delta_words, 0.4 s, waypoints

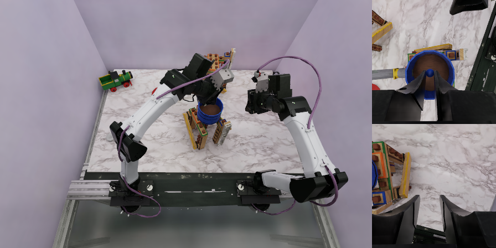R 306 674 465, -20 73 65, 96 0 28, 39. L 130 620 461, 73 63 26, 33 0 -94, 14. Camera 939, 2 87 48, 100 -2 0

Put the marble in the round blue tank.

R up 1 away 1 tipaway 0 close 1 L right 5 down 25 away 5 tipaway 0 close 8
